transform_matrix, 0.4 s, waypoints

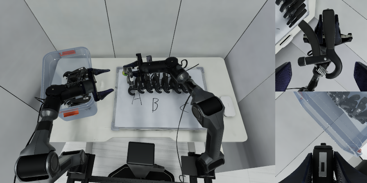R 402 79 278, 9 96 -27, -65 -15 -74, 27. L 302 152 332, 49 -83 -27, 65 14 75, 84. Camera -89 6 961, 47 2 -88, 3 -100 -1
right matrix: 0.754 -0.651 0.085 0.402 -0.241 -0.154 0.958 0.079 -0.611 -0.743 -0.273 0.278; gripper: 0.027
left matrix: 0.580 0.648 0.494 0.302 0.548 0.139 -0.825 0.152 -0.603 0.749 -0.274 0.332; gripper: 0.084

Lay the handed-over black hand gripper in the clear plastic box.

right matrix: 0.761 -0.645 0.077 0.399 -0.232 -0.159 0.960 0.080 -0.607 -0.748 -0.270 0.284; gripper: 0.001
left matrix: 0.585 0.651 0.484 0.302 0.539 0.134 -0.832 0.152 -0.606 0.747 -0.272 0.332
